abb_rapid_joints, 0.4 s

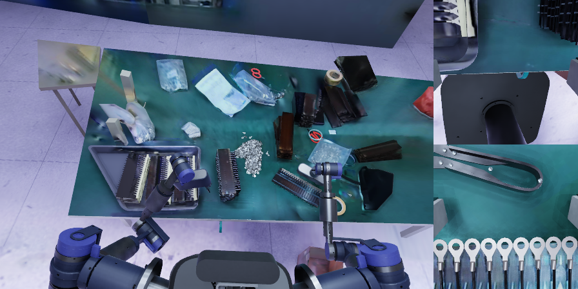R joints 119 -76 -76 -82 -4 93 29, 594 -472 21, 33 -20 -92, -53 -85 0, 86. L joints 49 102 -66 -99 -23 127 -63, 417 125 179, 3 -23 -97, 9 -97 24, 86. Camera -99 46 1339, 56 1 -83, 4 -100 2
T_ROB_R: MoveAbsJ [118.6,-76.3,-76.0,-81.8,-4.1,93.4,29.0], vmax, fine, tool0;
T_ROB_R: g_MoveTo 86.3;
T_ROB_L: MoveAbsJ [48.8,101.5,-65.7,-99.0,-22.6,126.5,-63.2], vmax, fine, tool0;
T_ROB_L: g_MoveTo 86.3;

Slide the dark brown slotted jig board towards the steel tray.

T_ROB_R: MoveAbsJ [118.5,-76.4,-76.0,-82.1,-4.0,94.3,28.9], vmax, fine, tool0;
T_ROB_R: g_MoveTo 85.9;
T_ROB_L: MoveAbsJ [48.7,101.4,-65.7,-98.7,-22.7,126.8,-63.2], vmax, fine, tool0;
T_ROB_L: g_MoveTo 84.1;
